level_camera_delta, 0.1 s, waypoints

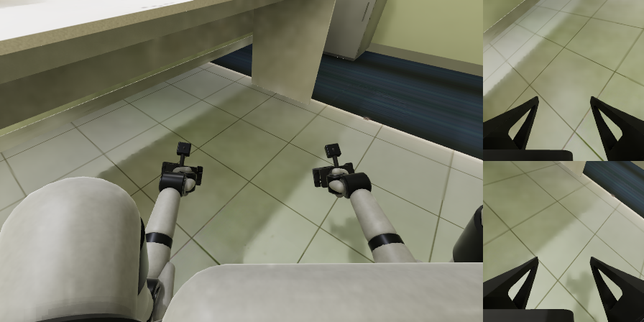R 324 615 531, 9 66 75, 98 -18 5, 89. L -216 608 533, -13 65 75, 98 20 0, 89. Base. Camera 101, 0 72 69, 100 0 0

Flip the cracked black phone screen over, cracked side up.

R500470500500500500500 L500470500501500501500
